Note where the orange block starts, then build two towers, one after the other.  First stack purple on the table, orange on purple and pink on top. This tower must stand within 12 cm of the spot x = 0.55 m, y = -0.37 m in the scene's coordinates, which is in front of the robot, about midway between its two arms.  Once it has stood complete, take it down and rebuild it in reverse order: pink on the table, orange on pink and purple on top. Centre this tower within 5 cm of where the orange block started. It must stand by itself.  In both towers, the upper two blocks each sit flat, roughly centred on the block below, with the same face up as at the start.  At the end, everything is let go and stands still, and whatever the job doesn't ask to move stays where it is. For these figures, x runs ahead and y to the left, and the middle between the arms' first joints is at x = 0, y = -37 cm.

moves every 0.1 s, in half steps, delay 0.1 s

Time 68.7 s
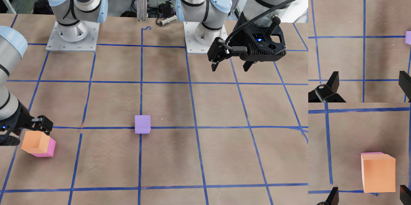C560 R412659312500600499400500496086 L560609344500600500400500496086

R516486502
R508494502
R504496500
hold
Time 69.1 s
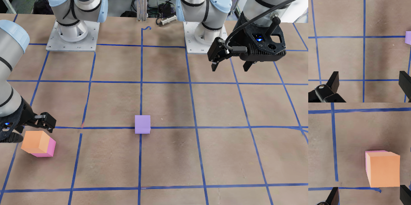C560 R415656312500600499400500496086 L560609344500600500400500496086

hold
hold
R498502500
R498504500
R498504500
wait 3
R522508501
R586524500
R678544508
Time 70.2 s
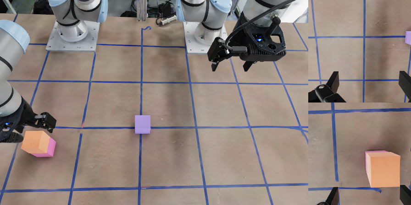C560 R415656312500600499400500496086 L560609344500600500400500496086

R777568527
R745560528
R799574555
R725556550
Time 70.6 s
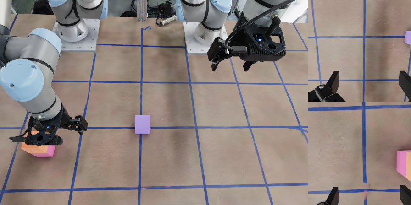C560 R441663314500600499400500496086 L560609344500600500400500496086

R770568581
R704550567
R736560594
R733560608
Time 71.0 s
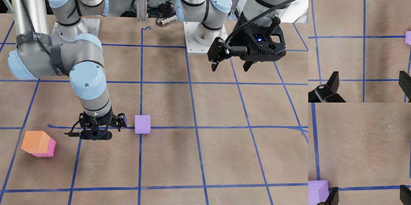C560 R470671321500600499400500496086 L560609344500600500400500496086

R686548591
R652540580
R597524552
R557514533
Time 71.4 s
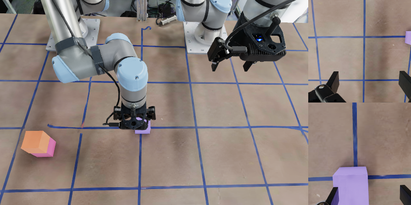C560 R493677332500600499400500496086 L560609344500600500400500496086

R532506519
R516502508
R510500504
R506500502
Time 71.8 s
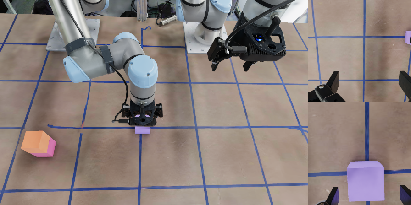C560 R498678335500600499400500496086 L560609344500600500400500496086

R504500502
hold
hold
hold
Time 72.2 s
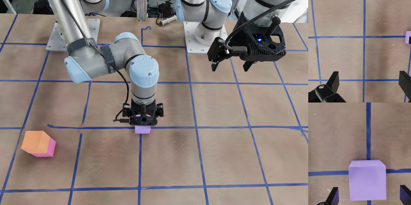C560 R499678335500600499400500496086 L560609344500600500400500496086

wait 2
R498508498
R498520498
R498530498
R498540498
R498544500
R498546500
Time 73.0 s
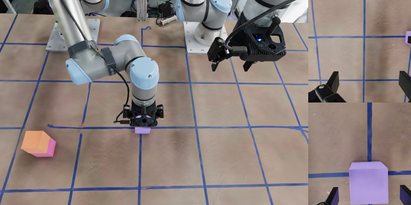C560 R499681335500600499400500496086 L560609344500600500400500496086

R498546500
R498546502
R498544502
R498542502
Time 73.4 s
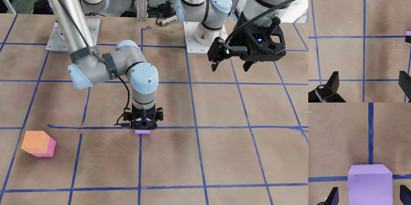C560 R499686335500600499400500496086 L560609344500600500400500496086

R498534502
R496528502
R496518502502500500460
R496512502502500500460
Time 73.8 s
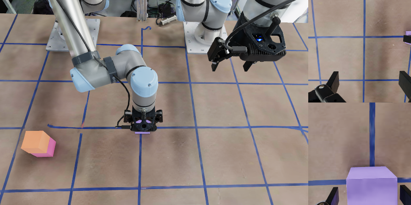C560 R500690335500600499400500496086 L560609344500600500400500496086

R498508500502500500460
R498506502
R498504502500500500460
R498502500500500500460
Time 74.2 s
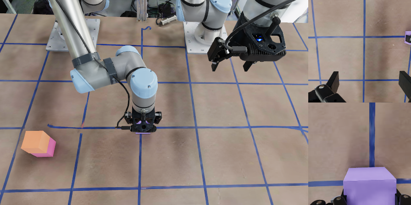C560 R499691335500600499400500496056 L560609344500600500400500496086

R498502500500500500460
R498502500500500500460
R500500500500500500460
hold
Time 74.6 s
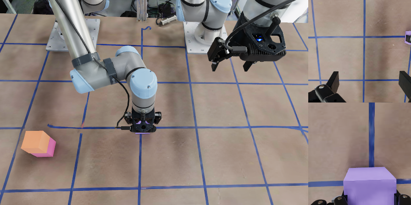C560 R499691335500600499400500496056 L560609344500600500400500496086

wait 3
R500478500
R498456500
R474424493
R450394485
R413382474
R385376467
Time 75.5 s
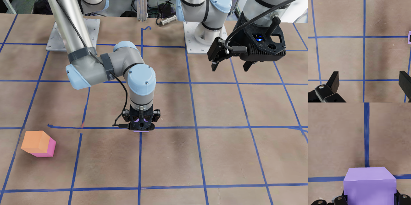C560 R496684335500600500400500496055 L560609344500600500400500496086

R365376461
R391404469
R383406469
R377406469
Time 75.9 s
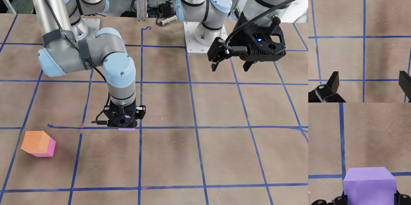C560 R482671330500600500400500496055 L560609344500600500400500496086

R363396465
R391416469
R397418471
R403422474
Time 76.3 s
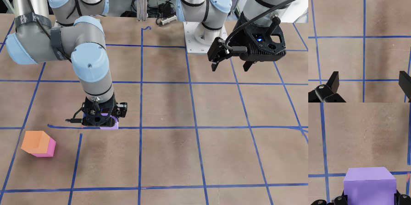C560 R468660327500600500400500496055 L560609344500600500400500496086

R426440480
R448456485
R470472491
R484484496
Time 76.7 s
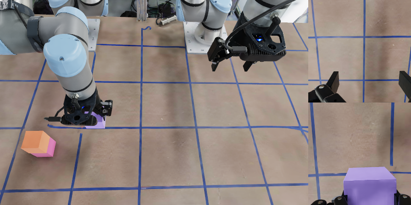C560 R459653324500600500400500496055 L560609344500600500400500496086

R492490498
R496492498
R498494498
R500496498
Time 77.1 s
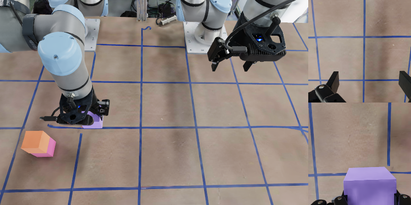C560 R457652324500600500400500496055 L560609344500600500400500496086

hold
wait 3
R472504487
R401508458
R304514427
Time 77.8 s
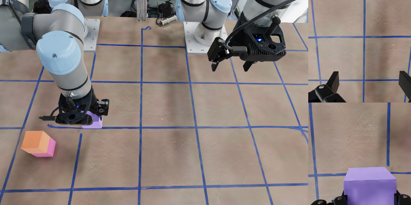C560 R456651323500600499400500496055 L560609344500600500400500496086

R216520409
R254518424
R238518435
R279516456
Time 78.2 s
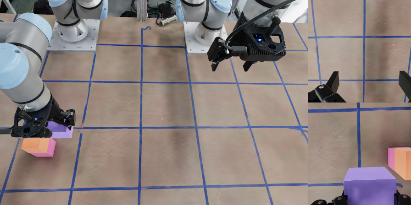C560 R430653314500600499400500496055 L560609344500600500400500496086

R339512472
R394510483
R442508493
R472506495
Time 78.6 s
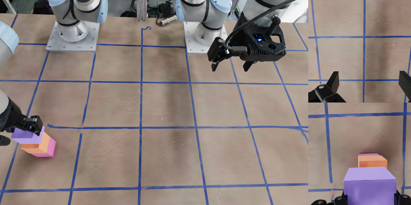C560 R408654310500600499400500496055 L560609344500600500400500496086

R486504498
R494504500
R496504500
hold
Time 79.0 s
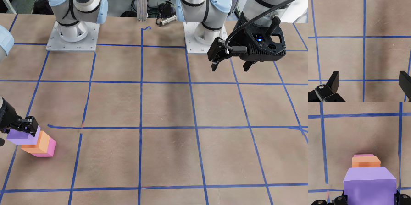C560 R406654309500600499400500496055 L560609344500600500400500496086

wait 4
R502508500
R502518498
R500526496
R500532496
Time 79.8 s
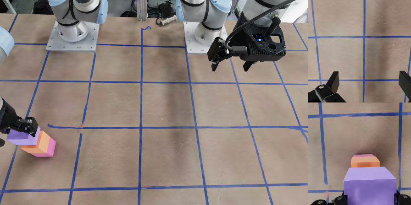C560 R406656309500600499400500496055 L560609344500600500400500496086

R500532496
R500530498
R500524498
R500518498
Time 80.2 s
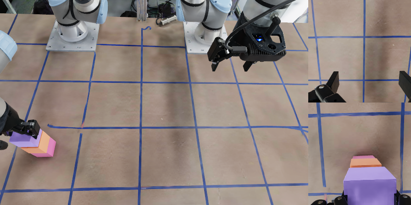C560 R405659309500600499400500496055 L560609344500600500400500496086

R500512498500500500531
R500506500500500500531
R500502500500500500531
R500500500500500500531
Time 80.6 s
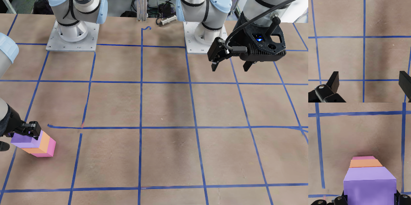C560 R405661309500600500400500496058 L560609344500600500400500496086

R500500500500500500527
R500500500500500500510
hold
hold
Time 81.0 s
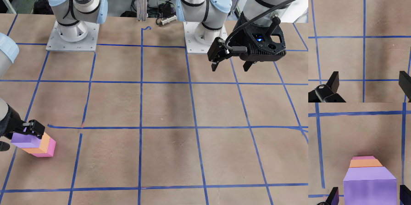C560 R405661309500600500400500496086 L560609344500600500400500496086

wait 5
R500482500
R500466500
R500432500
R500402498
R500376498
R500358498
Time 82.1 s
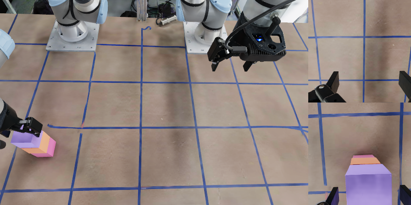C560 R405655309500600500400500496086 L560609344500600500400500496086

R500358500
R500364500
R502398502
R502432502
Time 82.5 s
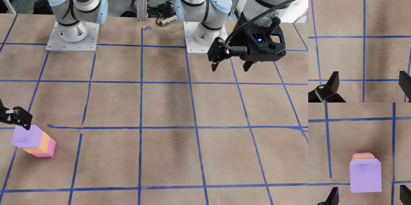C560 R405639308500600500400500496086 L560609344500600500400500496086

R502460500
R500478500
R500486500
R500490500
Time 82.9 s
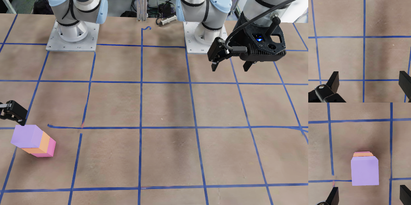C560 R405634309500600500400500496086 L560609344500600500400500496086

R500492500
R500496500
hold
hold
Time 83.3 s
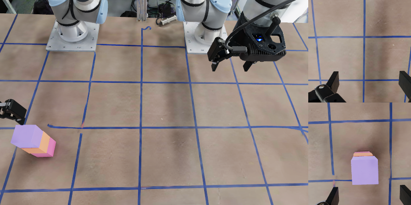C560 R405632309500600500400500496086 L560609344500600500400500496086

hold
hold
hold
hold
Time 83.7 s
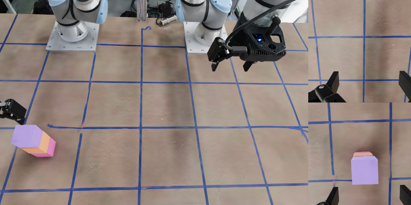C560 R405632309500600499400500496086 L560609344500600500400500496086

hold
hold
hold
hold
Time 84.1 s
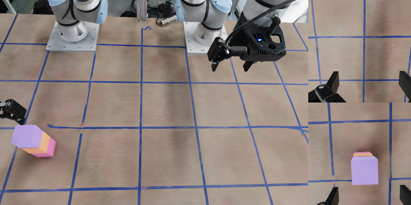C560 R405632308500600499400500496086 L560609344500600500400500496086

hold
hold
hold
hold
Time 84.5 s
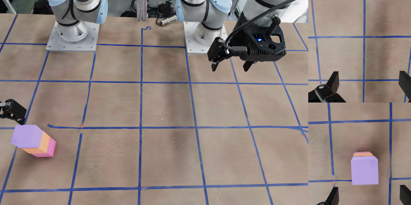C560 R405632309500600499400500496086 L560609344500600500400500496086

done
